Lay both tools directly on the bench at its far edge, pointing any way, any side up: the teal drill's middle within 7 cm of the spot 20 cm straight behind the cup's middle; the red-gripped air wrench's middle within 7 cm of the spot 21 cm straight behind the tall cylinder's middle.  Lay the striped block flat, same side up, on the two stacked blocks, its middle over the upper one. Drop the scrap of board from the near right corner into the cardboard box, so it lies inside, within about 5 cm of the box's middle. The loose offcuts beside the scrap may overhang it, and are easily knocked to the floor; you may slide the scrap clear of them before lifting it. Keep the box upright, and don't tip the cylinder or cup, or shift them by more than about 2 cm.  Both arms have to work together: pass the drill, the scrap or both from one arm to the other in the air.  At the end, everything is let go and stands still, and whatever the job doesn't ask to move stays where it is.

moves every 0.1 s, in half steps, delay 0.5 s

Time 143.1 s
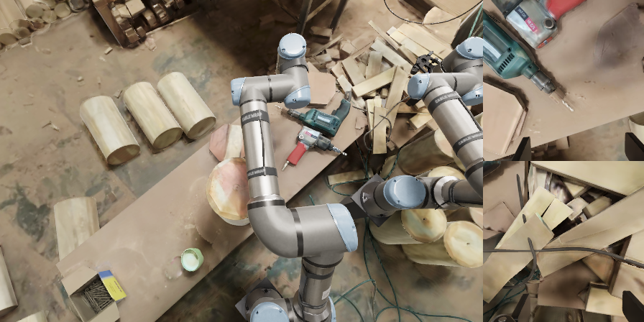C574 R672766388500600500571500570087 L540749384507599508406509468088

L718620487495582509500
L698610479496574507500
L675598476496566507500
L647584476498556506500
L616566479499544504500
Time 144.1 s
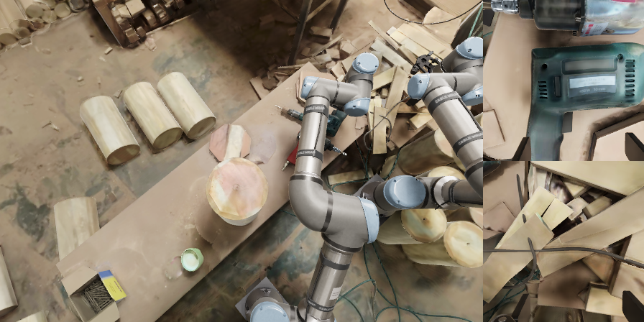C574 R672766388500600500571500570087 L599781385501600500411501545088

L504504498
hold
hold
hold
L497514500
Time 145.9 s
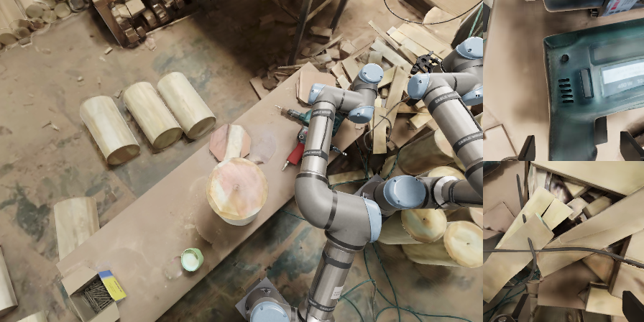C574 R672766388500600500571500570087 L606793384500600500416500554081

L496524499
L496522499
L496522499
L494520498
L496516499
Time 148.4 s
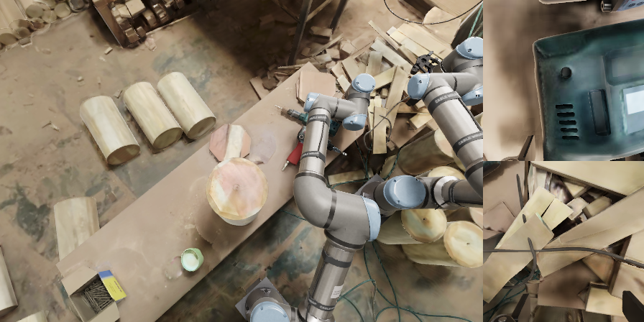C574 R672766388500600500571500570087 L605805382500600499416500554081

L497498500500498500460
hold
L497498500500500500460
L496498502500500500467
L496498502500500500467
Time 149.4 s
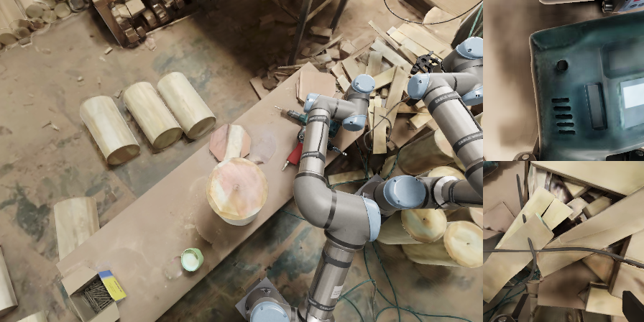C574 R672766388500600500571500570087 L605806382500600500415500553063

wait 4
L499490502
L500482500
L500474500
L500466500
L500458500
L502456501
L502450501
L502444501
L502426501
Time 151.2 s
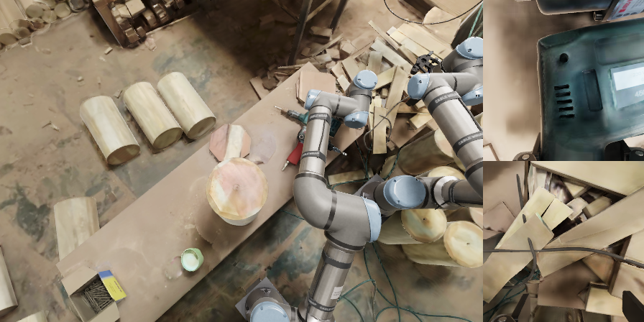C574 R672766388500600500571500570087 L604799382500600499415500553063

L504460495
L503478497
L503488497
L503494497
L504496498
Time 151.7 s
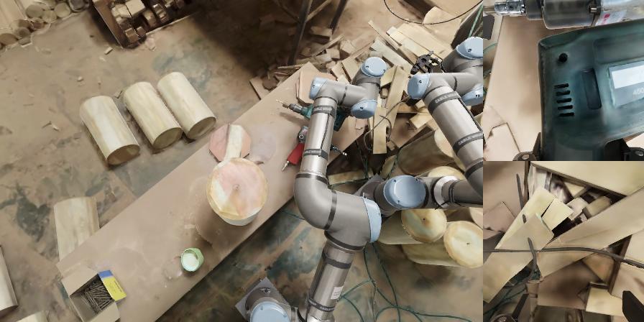C574 R672766388500600500571500570087 L604784383498600496415500553063

L504498498
L504498498
L440470507498484499490
L300408517497452500490
L301408515497452500490
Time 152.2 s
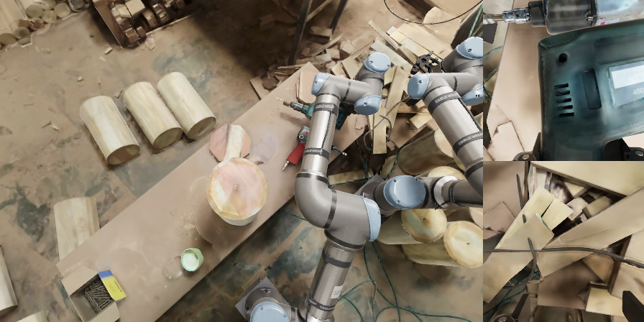C574 R672766388500600500571500570087 L604781383497600495415500553063

L189356507494424501490
L255384499496440502490
L317414492497454500490
L329418484497458500490
L385444486497470500490
L418458487497480500490
L451472491500488500490
L477482494500494500490
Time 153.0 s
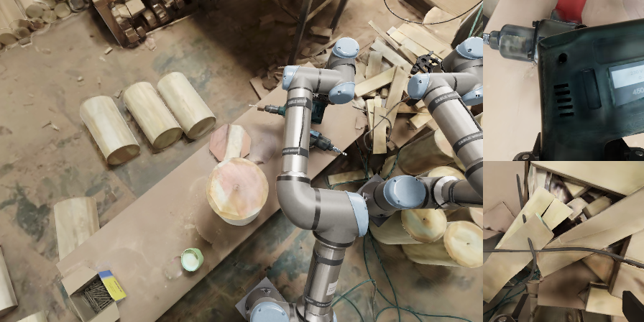C574 R672766388500600500571500570087 L572767385498600492404500529063

L490488497
L497492497
L498492499
L500494497
L500492497
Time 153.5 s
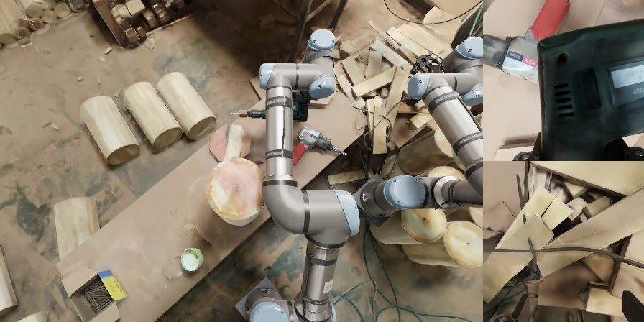C574 R672766388500600500571500570087 L555760383499600490401500514063

L487496497500498500490
L444502496500492500490
L381514490497482500490
L305528479497472500490
L230542460494460501490
L270536462497466500490
L225546432494460501490
L297534442497470500490
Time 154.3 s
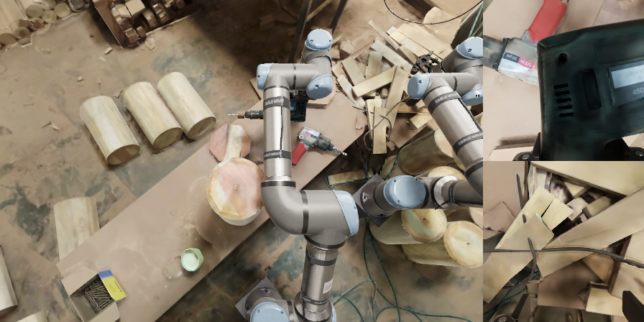C574 R672766388500600500571500570087 L552760383499599490401500512063

L246546406494460501490
L306536421496468499490
L252550377494458498490
L311538399496468499490
L265552348494456498490
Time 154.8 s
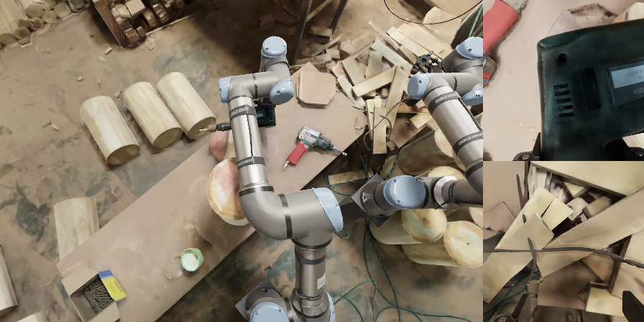C574 R672766388500600500571500570087 L518766378501599488400500495063

L322540377496466499490
L284554322494456498490
L337542358496466499490
L310556306494456498490
L360542346496466499490
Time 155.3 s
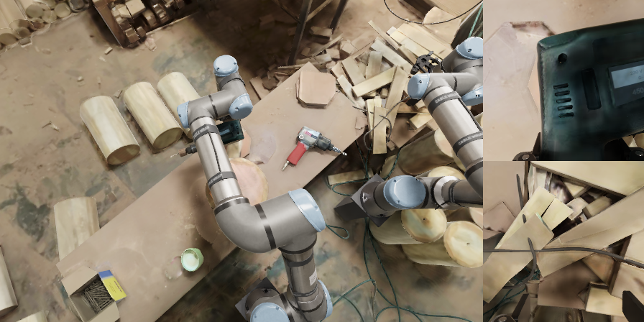C574 R672766388500600500571500570087 L484773364504599485403500476063

L343554297494458498490
L345562257495452496490
L379550297497460497490
L388554274495456496490
L411554274495456496490
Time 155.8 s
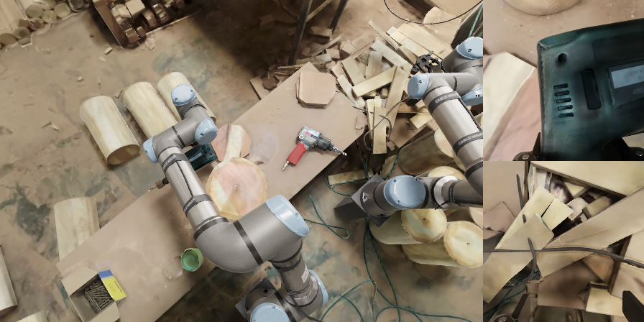C574 R672766388500600500571500570087 L455780342508598483410500457063

L427554274495456496490
L446548295495462496490
L466536340497470497490
L483524395498480499490
L493512440500488500490
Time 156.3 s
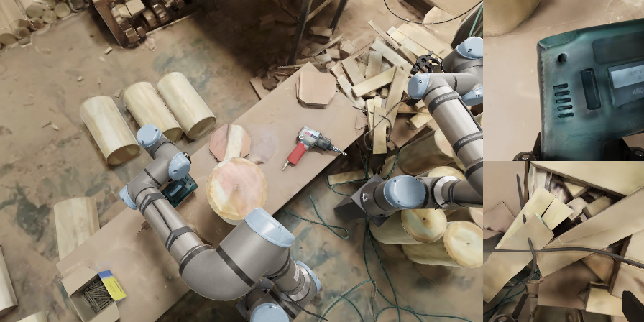C574 R672766388500600500571500570087 L434789311514598483421500438063

L497506469
L500502484
L501500493
L503498497
L503498497
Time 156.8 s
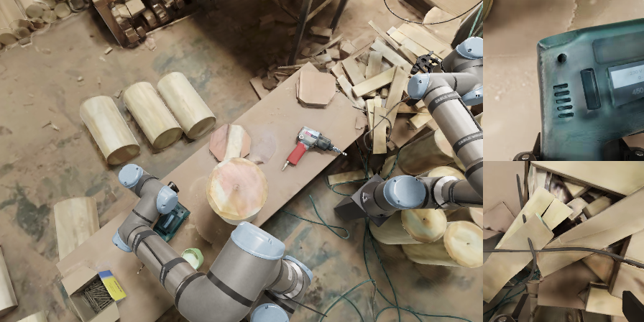C574 R672766388500600500571500570087 L425796283518597484434500425063

L503498500
hold
hold
hold
L500504500
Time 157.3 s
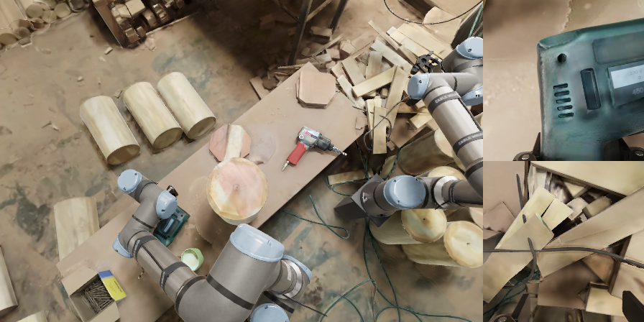C574 R672766388500600500571500570087 L425796281518597484435500424063

L500510500502500501490
L499514502
L499516502503500503490
L497518500
L498520499503500503490
L498520499
L498518499503500503490
L500516500
L500516500
L500514500500500503490
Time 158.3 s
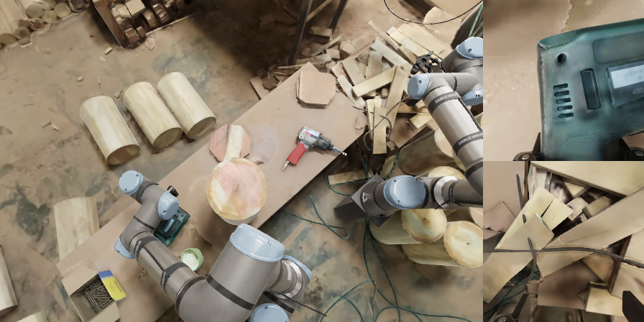C574 R672766388500600500571500570087 L425798281517597486435500424063

L500512500
L500512500
L500512500502500501490
L500512500
L500512500
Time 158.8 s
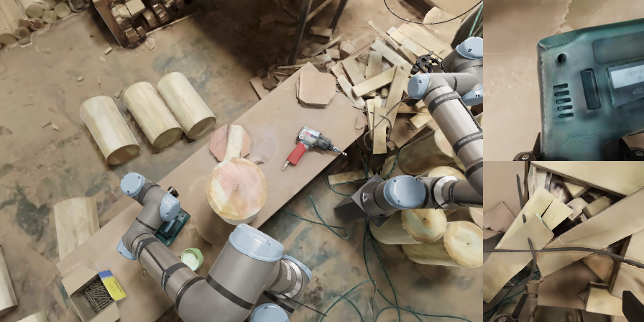C574 R672766388500600500571500570087 L425800281516598487435500424063

L500512500502502501490
L500512500
L500512500
L500512500502500501490
L500512500
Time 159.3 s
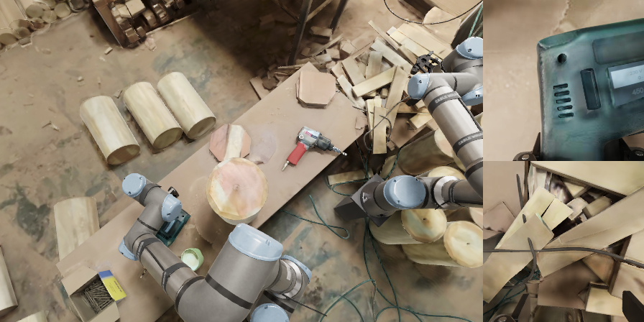C574 R672766388500600500571500570087 L424801281515598488436500424063

L501510498
L501508498
L501506498
L501504498
L501504498
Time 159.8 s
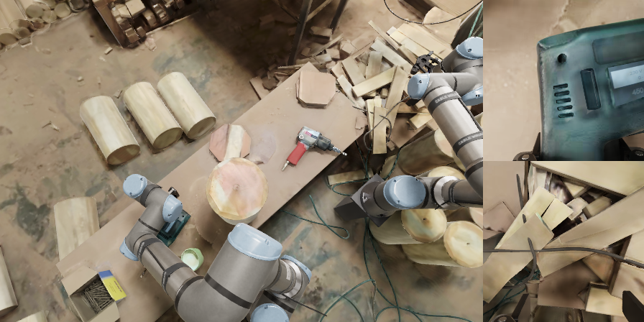C574 R672766388500600500571500570087 L424802281514598488435500424063

L501504498
L501504498
hold
hold
hold
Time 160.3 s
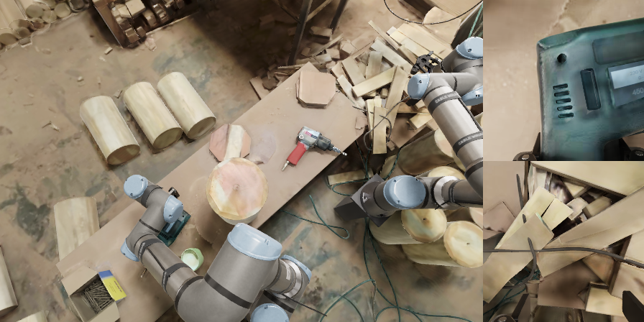C574 R672766388500600500571500570087 L424803281513598489435500424063

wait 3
L500498500500500500525
L500498500500500500525
L500498500500500500525
L500498500500500500525
L499498502500500500524
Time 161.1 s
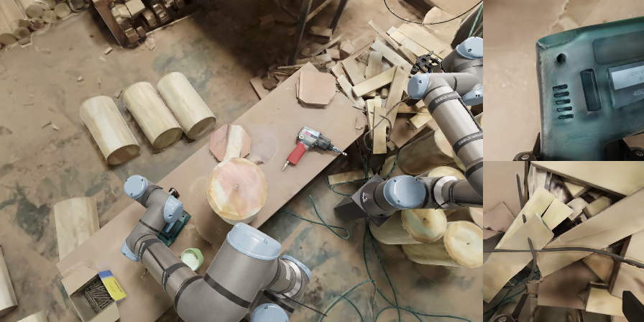C574 R672766388500600500571500570087 L424803281514598489435500424063

L499498502502500501509
hold
hold
hold
hold
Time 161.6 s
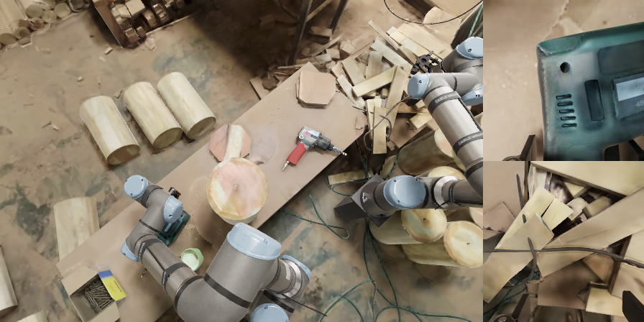C574 R672766388500600500571500570087 L424804281514598489435500424083

hold
hold
hold
L500478500
L500456500
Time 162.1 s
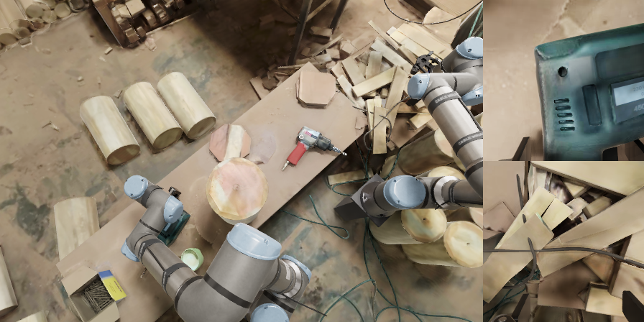C574 R672766388500600500571500570087 L424803281514598489435500424088

L501434498
L498418499
L498398499
L498382499
L500360500
L500342500
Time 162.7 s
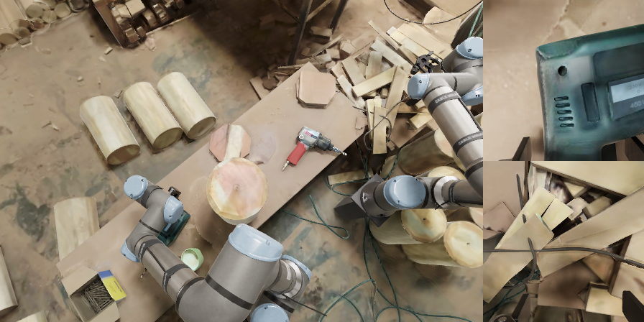C574 R672766388500600500571500570087 L424801281513599489435501424088

L500328500
L500320500
L500316500
L500360500
L501360498
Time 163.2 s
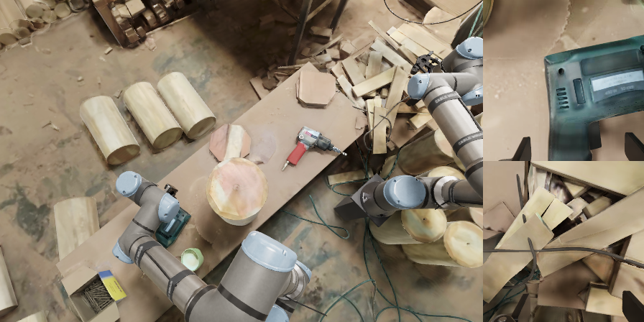C574 R672766388500600500571500570087 L424786281513599489435501424088

L501356498
L500342500
L500328500
L500320500
L503362500
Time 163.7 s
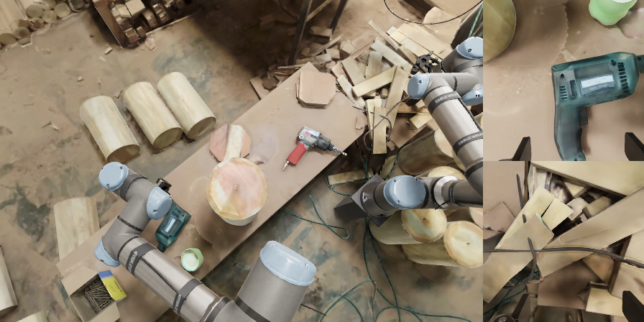C574 R672766388500600500571500570087 L424761281513599489435501424088

L503404500
L503446500
L501472498
L500486500
L500492500
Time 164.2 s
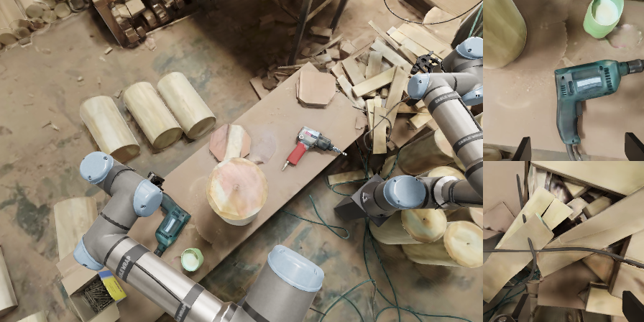C574 R672766388500600500571500570087 L424737281513599489435501424088

L500496500
hold
hold
hold
R493502505
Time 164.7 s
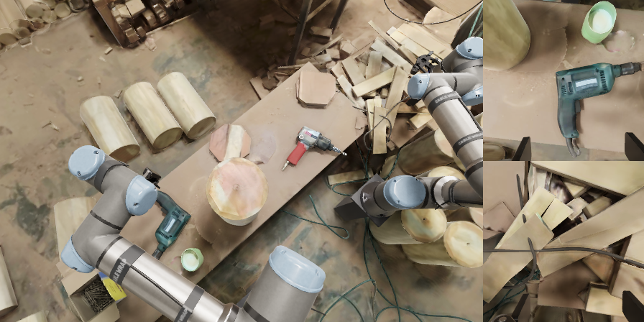C574 R672766388500600500571500570087 L424728281513599489435501424088

R469504519502500501500
R433510538502500504500
R384514560504502508500
R330520578505502512500
R274526586506504515500
R309522569504504514500
R269526561503504515500
R226530547500504518500
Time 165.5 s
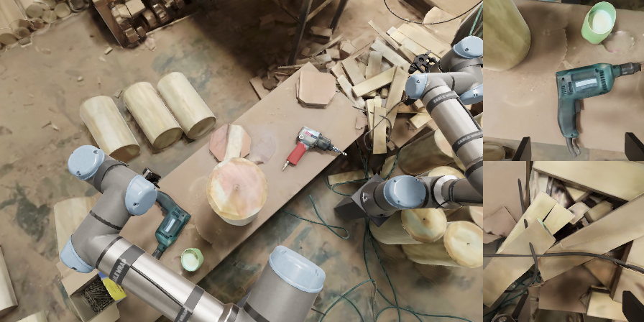C574 R669766390499600500571501570087 L424728281513599489435501424088

R273524534500502516500
R224530514498502519500
R293522503496502515500
R242528480493502518500
R195536449489502520500
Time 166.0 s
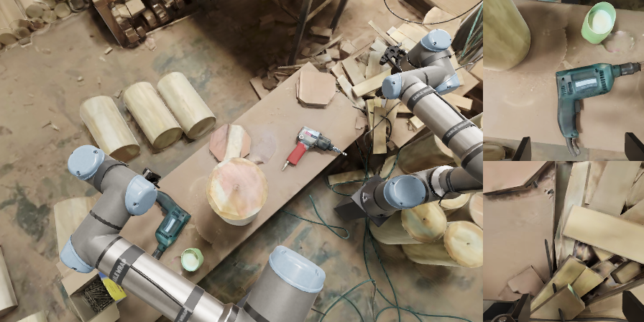C574 R640770401493600502572504569087 L424728281513599489435501424088

R246530450492502516500
R206536414486502517500
R284526426489502514500
R249532390483502514500
R313524409487500510500
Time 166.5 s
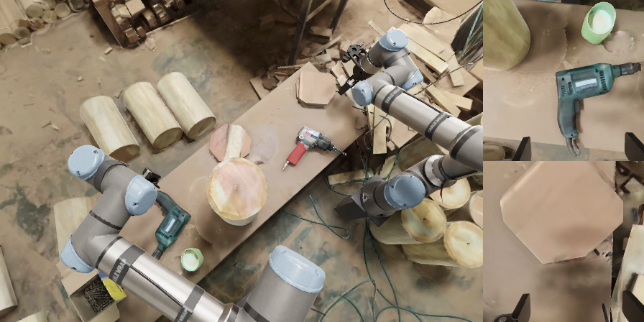C574 R603774404484599501573511568087 L424728281513599489435501424088

R277530369483500512500
R256534328478500511500
R301528352482500509500
R293532320480500509500
R304532301476498507500
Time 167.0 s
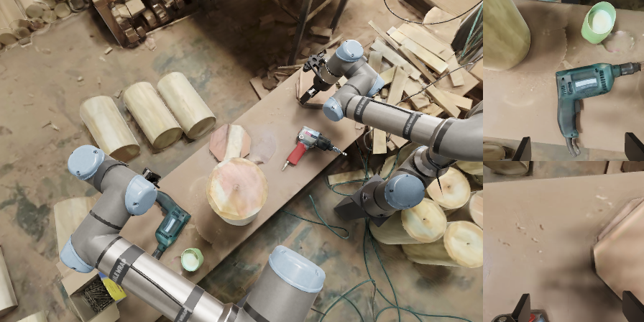C574 R564779393476597495572521566087 L424728281513599489435501424088

R350526339481498505500
R358526326479498503500
R377526332480498502500
R392522342483498502500
R418518370486498501500
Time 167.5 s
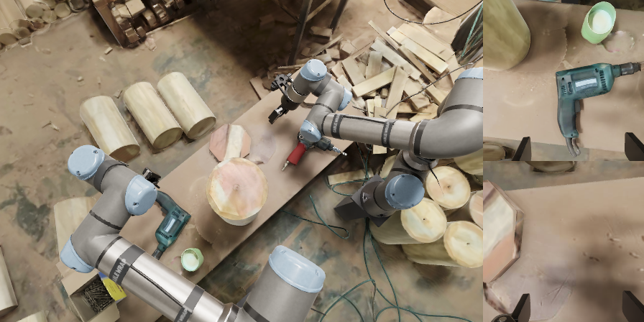C574 R532783371471595486571531564087 L424728281513599489435501424088

R444512410492498501500
R466508446
R482504472
R490502487
R495500493
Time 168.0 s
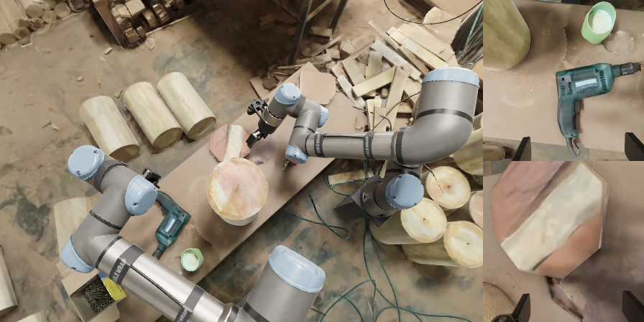C574 R511787345469592476569539561087 L424728281513599489435501424088

hold
hold
hold
hold
hold
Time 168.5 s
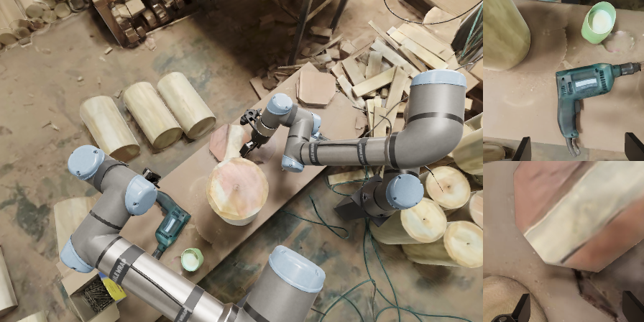C574 R505789337469591473569541560087 L424728281513599489435501424088

R500510497500500500460
R498522493500500500460
R498532490500500500460
R499542486
R497546485500500500460
R496544486500500500460
R493544486500500500463
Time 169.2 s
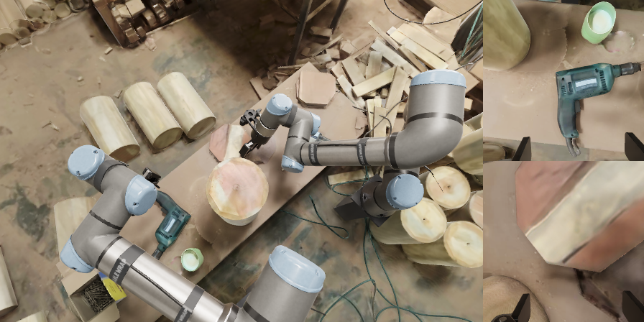C574 R505789336469591473569541560087 L424728281513599489435501424088

R492544488500500497463
R493540489500500497475
R489540491500500497491
R488540493
R480532502
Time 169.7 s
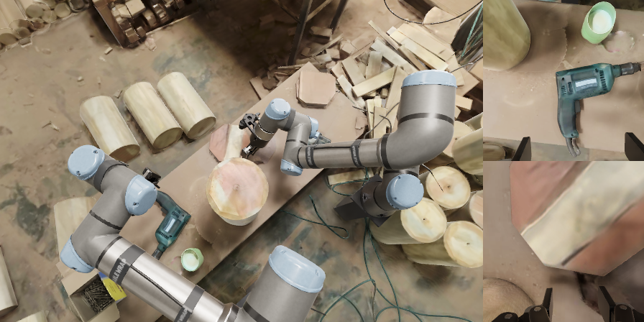C574 R504794334469591473569541560041 L424728281513599489435501424088

R477524512
R472516521
R472510528
R476506529
R480504528
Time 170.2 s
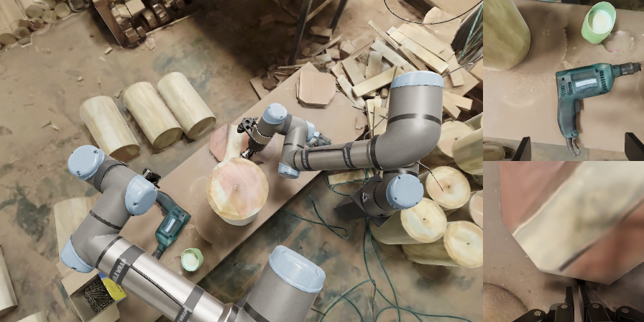C574 R503800333470591473569541560010 L424728281513599489435501424088

R486502520
R491502514
R497460510500500500505
R500420510500500500505
R494384526500500500523
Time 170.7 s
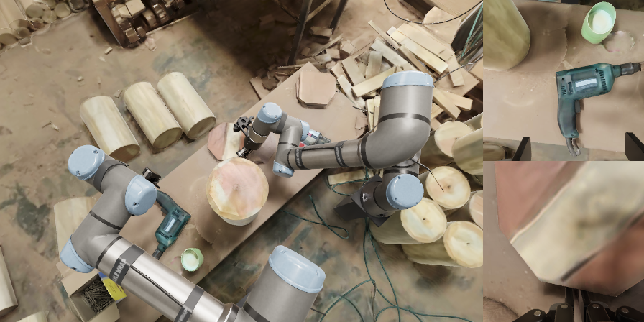C574 R498803335470591473569541560010 L424728281513599489435501424088

R489360542502500501523
R483348556502500501537
R480344566500500500536
R477342572500500500540
R476342573500500500536
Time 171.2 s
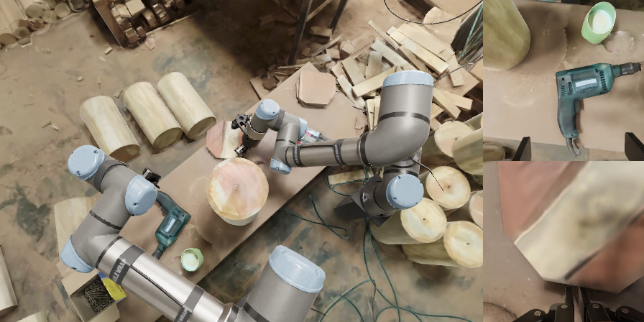C574 R497799338470591473569540560012 L424728281513599489435501424088

R475342575500500500540
R475340575500500500536
R481378557500500500522
R488416540500500500518
R495450522
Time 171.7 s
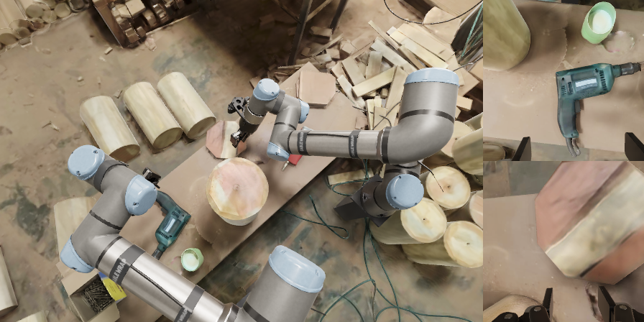C574 R494777346470591473569540560049 L424728281513599489435501424088

R500474510
R501486506
R503492503
R502496501
hold
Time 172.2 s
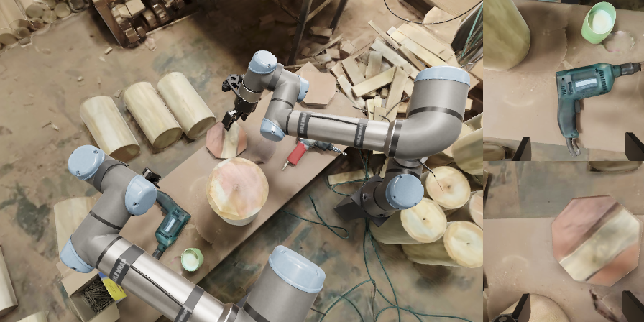C574 R490758355470592473569540560087 L424728281513599489435501424088

hold
hold
hold
hold
hold
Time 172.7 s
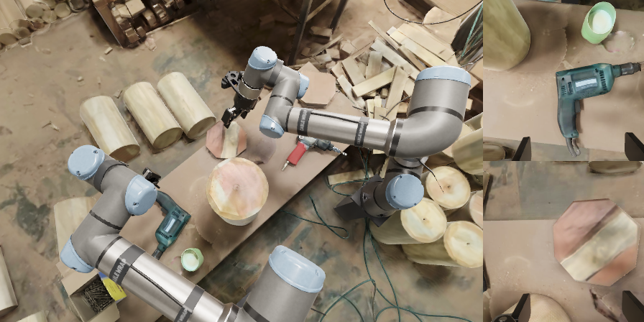C574 R490756356470592473569540560087 L424728281513599489435501424088

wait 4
R500504500
R497510503496494499500
R493520505491488498500
R488534508485478496500
R483548512478470495500
R479560516471464494500
R478570521464458496500
R476576527458456501500
R475580534451456506500
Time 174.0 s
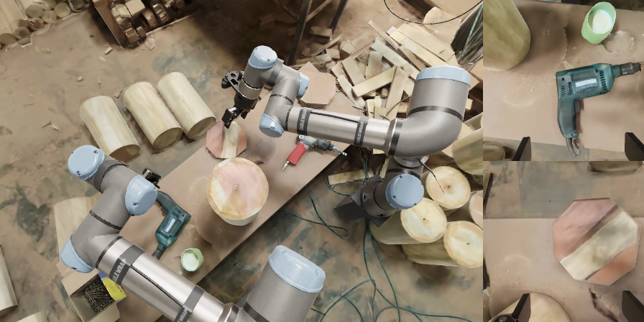C574 R490756357471591471568541561087 L424728281513599489435501424088

R473582542446458512500
R472584550441462519500
R470584558438468525500
R471584567438474532500
R470584574440484536500
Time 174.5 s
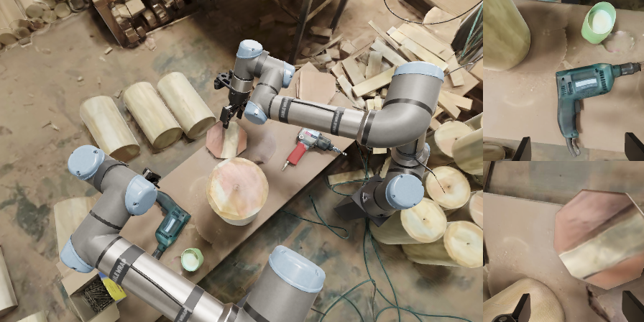C574 R487765359480586453557549566087 L424728281513599489435501424088

R472582581441492540500
R473582587446500541500
R476580589453506542500
R479576589459512541500
R483572584465516536500
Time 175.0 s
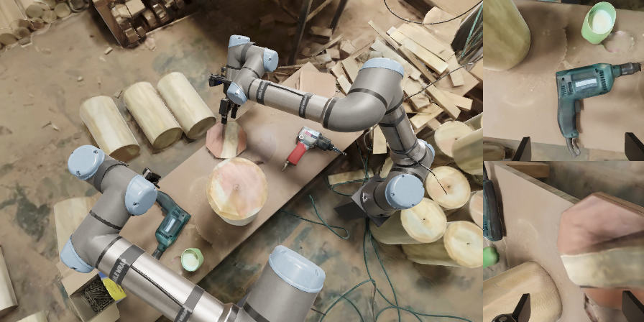C574 R483777366485566426538573557087 L424728281513599489435501424088

R488564575472516531500
R490554562478516526500
R493542546485512519500
R496528530490508512500
R498518519495506506500
